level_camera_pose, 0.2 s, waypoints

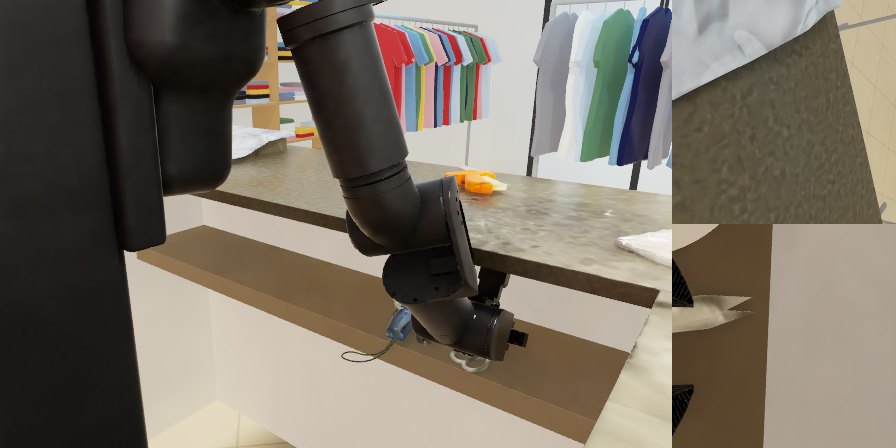R 344 532 962, 50 47 73, 82 1 -57, 47. L -382 78 1178, 70 59 41, 49 2 -87, 105. Camera 554, 0 30 96, 100 0 0
R586633491550547573582501443047 L404520545570559541549502413105

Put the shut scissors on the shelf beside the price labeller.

R585634490549549572582500443048
